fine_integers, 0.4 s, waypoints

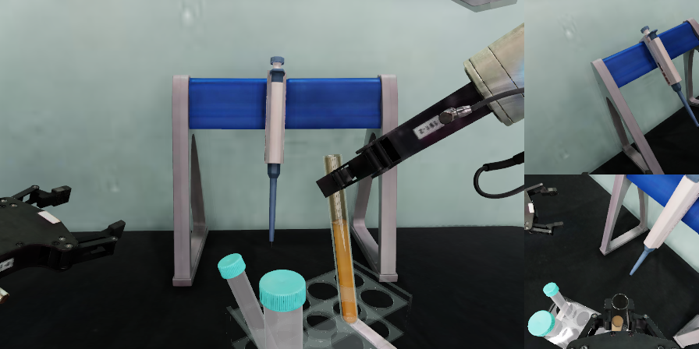R 587 -28 177, 43 66 -62, 83 -55 -1, 18. L 596 232 133, 95 -31 -7, -31 -87 -38, 69. Camera 275 39 275, 96 2 -29, 2 -100 0
58707,-2838,17712,-22066,-11821,-10654,1771,59568,23169,13340,-21191,7889,-21042,6940

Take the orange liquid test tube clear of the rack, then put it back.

59045,-2218,16845,-22588,-12189,-9918,0,59568,23169,13339,-21191,7889,-21042,6940
